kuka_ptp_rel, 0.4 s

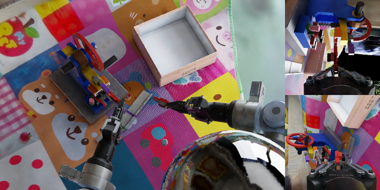R joints -71 5 -8 130 143 7 -4, 354 -130 126, 61 63 -48, -33 -34 -88, 10. L joints 45 -39 41 -112 -133 -21 23, 414 -13 128, 76 -65 -4, 7 3 100, 10. Camera 33 93 1113, 35 -15 -92, -40 -92 0

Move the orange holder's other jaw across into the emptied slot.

R: GRIP(0.0)
L: PTP_REL {A1 0.83, A2 1.72, A3 -0.28, A4 -0.99, A5 -0.72, A6 0.21, A7 0.92}
L: GRIP(0.0)
